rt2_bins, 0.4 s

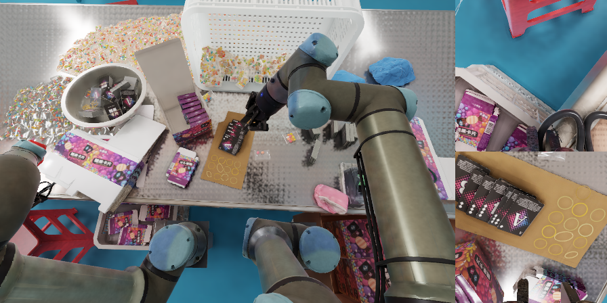R 369 -9 253, -7 43 -90, -99 -16 0, 27. L 157 804 13, -1 0 -100, 82 58 -1, 9. Camera 34 38 852, 37 2 -93, 1 -100 -2

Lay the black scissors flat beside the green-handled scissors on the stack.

0 128 128 128 128 128 128 173 123 129 131 128 128 128 255
